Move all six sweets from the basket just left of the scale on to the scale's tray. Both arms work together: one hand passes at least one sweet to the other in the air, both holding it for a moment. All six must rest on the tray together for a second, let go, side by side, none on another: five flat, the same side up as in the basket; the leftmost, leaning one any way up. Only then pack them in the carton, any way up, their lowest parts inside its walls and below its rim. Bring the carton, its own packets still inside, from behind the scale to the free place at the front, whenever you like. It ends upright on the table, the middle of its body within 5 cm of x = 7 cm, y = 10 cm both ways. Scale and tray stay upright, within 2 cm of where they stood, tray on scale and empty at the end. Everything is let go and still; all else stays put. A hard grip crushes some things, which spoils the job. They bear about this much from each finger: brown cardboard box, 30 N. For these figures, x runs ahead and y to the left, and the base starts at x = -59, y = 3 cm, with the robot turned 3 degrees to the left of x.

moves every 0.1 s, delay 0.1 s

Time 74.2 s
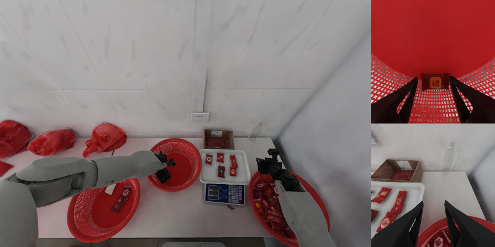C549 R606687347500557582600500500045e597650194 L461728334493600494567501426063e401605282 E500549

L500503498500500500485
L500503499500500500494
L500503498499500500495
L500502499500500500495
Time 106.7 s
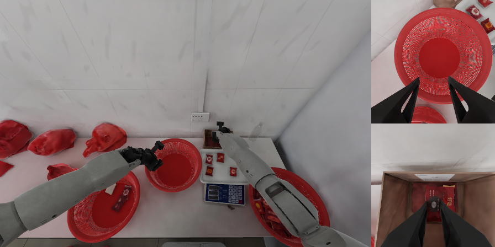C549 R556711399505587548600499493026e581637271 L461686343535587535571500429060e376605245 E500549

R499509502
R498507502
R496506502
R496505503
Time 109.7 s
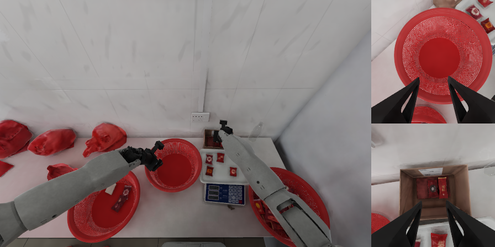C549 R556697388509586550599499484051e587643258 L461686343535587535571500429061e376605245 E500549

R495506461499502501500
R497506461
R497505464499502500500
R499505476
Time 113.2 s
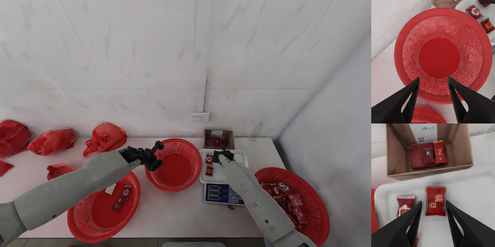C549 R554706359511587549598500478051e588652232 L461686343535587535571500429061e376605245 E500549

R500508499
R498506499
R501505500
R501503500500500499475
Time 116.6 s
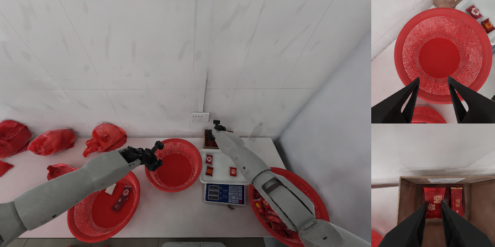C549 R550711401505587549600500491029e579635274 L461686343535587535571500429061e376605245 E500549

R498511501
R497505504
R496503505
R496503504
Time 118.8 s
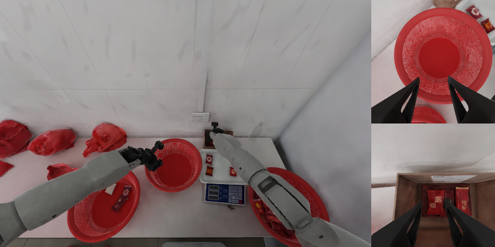C549 R548712401505586550600499491050e576636274 L461686343535587535571500429061e376605245 E500549

R500473484499503500500
R496475479
R490483472499502501500
R490491466
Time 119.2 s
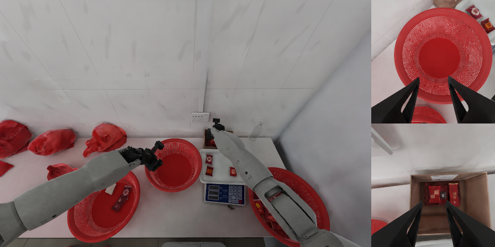C549 R548699396508586550599498487050e579640267 L461686343535587535571500429061e376605245 E500549

R488501461499502501500e505517468
R488506459
R488506460499501501500
R490505461499502501500
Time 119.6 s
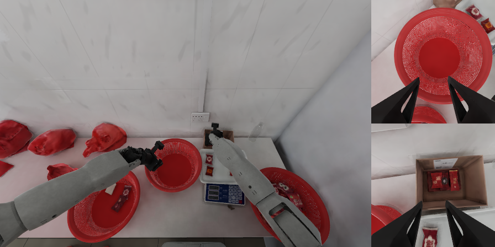C549 R543697382509586549599498484050e580646256 L461686343535587535571500429061e376605245 E500549

R490504462499503501500
R488504464
R491504476
R492503480500501501500e487509477
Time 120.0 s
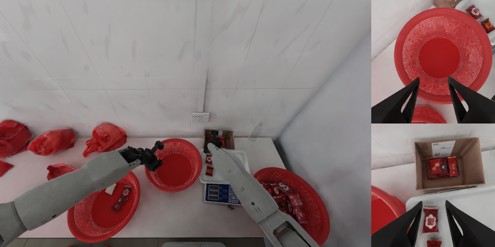C549 R540698369511587549598498481050e580650244 L461686343535587535571500429061e376605245 E500549

R494502481e485509477
R490501480
R488505480
R495505487499500501500e487505485
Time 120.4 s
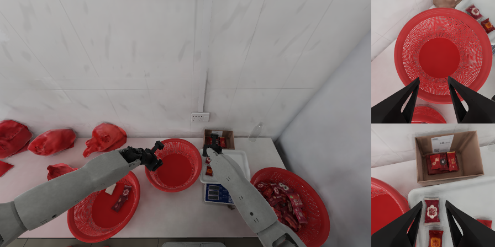C549 R539697363512586550598499479050e576652237 L461686343535587535571500429061e376605245 E500549

R497505491e486504488
R495505493
R495506492
R496507492
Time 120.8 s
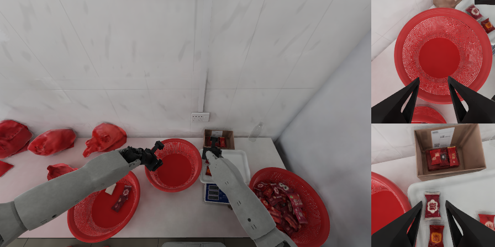C549 R538699360512586549598499478050e572654233 L461686343535587535571500429061e376605245 E500549

R497506492499500500500e487503490
R497506492e484503489
R493506493
R493504496
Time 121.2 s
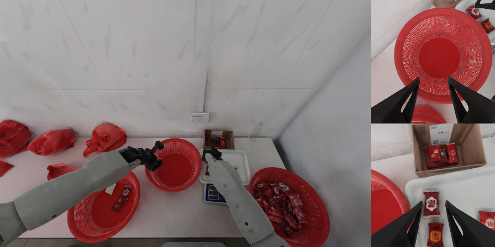C549 R538700358513586549597499478050e569654230 L461686343535587535571500429061e376605245 E500549

R498502499
R499502499
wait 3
R501507498500499501500
R501512497500497501500
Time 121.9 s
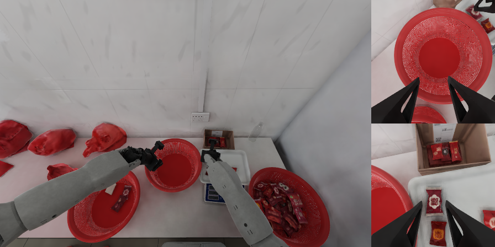C549 R536701357511587549598500479050e569654229 L461686343535587535571500429061e376605245 E500549

R503510498
R506510499
R503510500e494502496
R502509500e492502496
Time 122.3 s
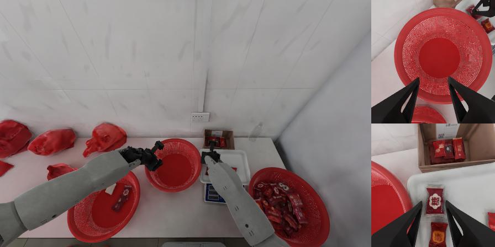C549 R536703357509587549598500482050e570654229 L461686343535587535571500429061e376605245 E500549

R500509498
R497508498
R499509499
R500507500
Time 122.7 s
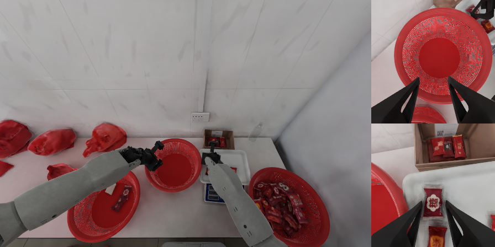C549 R537706356509587549598500481050e569655228 L461686343535587535571500429061e376605245 E500549

R501505500
R501504501e494501498
R500503501501500500475e494501498
R498503499500500501475
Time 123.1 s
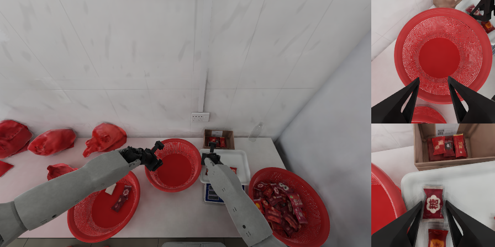C549 R537708357510586549598500482044e569655228 L461686343535587535571500429061e376605245 E500549

R499502499500500500487
R500502499500500500495
hold
hold
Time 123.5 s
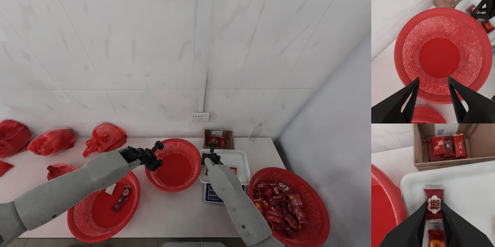C549 R537708357509586550598500481028e568655228 L461686343535587535571500429061e376605245 E500549

R500502499500500500506
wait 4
R500492502
R501482504
R505477513
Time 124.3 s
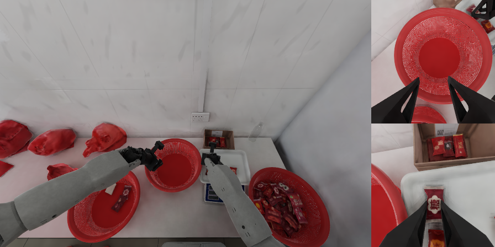C549 R537707356510586549598499482028e568655228 L461686343535587535571500429061e376605245 E500549

R506473525501499501500
R509482534
R512487542501498500500
R513493541
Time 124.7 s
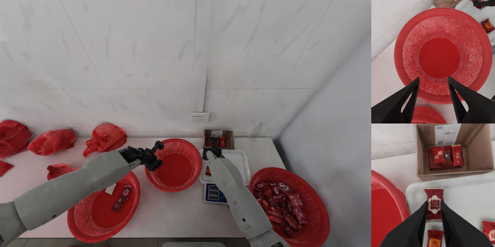C549 R538701363508587549599500484028e568653234 L461686343535587535571500429061e376605245 E500549

R515495540501498499500
R515495540501498499500
R517495540501498499500
R515494541
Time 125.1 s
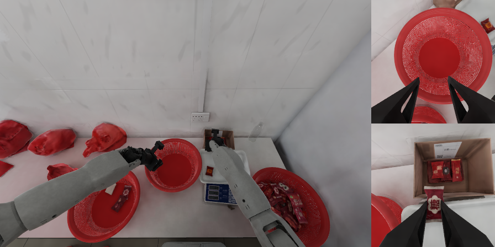C549 R543701377506587548599500487028e570650247 L461686343535587535571500429061e376605245 E500549

R515493541501498499500
R515495540501498499500
R516495541501498499500e516479540
R515504534e515480535
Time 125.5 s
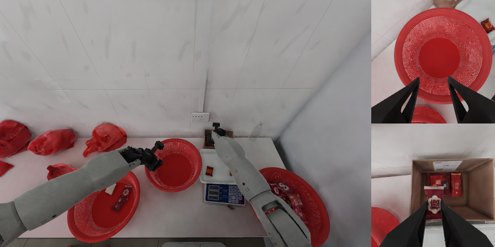C549 R547702390504588548600500491028e573644260 L461686343535587535571500429061e376605245 E500549

R515510528501499499500
R511506518
R507508509
R502513504
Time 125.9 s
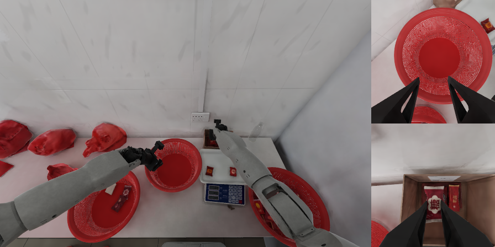C549 R551705399504588548600500492028e577638270 L461686343535587535571500429061e376605245 E500549

R501514503
R501509503
R499505505e504496506
R499502506e505496507
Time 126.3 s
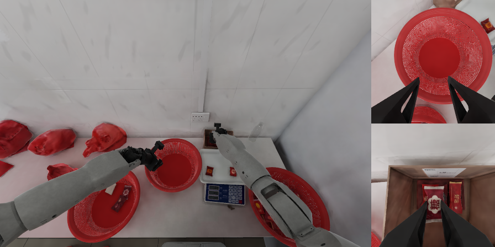C549 R552713397505588547600499492028e576638270 L461686343535587535571500429061e376605245 E500549

R502500507
R505501507
R504504505
R502503505
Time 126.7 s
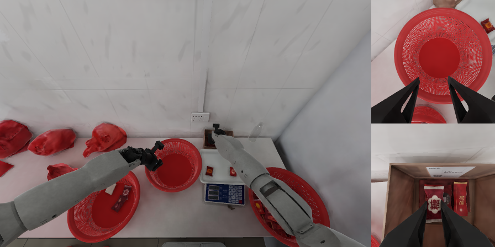C549 R550716398504588547600500492028e577637272 L461686343535587535571500429061e376605245 E500549

R500499505501500500521
R500496505501500500521
R501495505502500500512
R501495505
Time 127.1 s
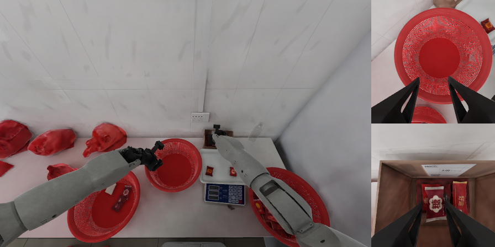C549 R551717398504588547600500492047e577637272 L461686343535587535571500429061e376605245 E500549

R501496505
R499498503
R500498503
hold
